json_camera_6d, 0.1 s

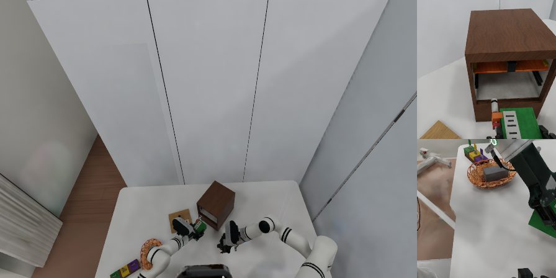R 55 535 1061, -59 57 57, -2 -72 69, 0. L -57 480 1138, 45 3 89, 81 41 -42, 50. Camera 1271, -3 -69 -72
{"right": {"position": [0.055, 0.535, 1.061], "rotation": [-0.806, -0.395, -0.441, -0.023, -0.723, 0.690], "gripper": 0.000}, "left": {"position": [-0.057, 0.480, 1.138], "rotation": [0.379, -0.910, -0.167, 0.806, 0.413, -0.423], "gripper": 0.050}}

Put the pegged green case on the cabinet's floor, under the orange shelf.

{"right": {"position": [0.055, 0.535, 1.061], "rotation": [-0.807, -0.394, -0.441, -0.025, -0.723, 0.691], "gripper": 0.000}, "left": {"position": [-0.055, 0.478, 1.137], "rotation": [0.376, -0.911, -0.171, 0.806, 0.412, -0.425], "gripper": 0.037}}
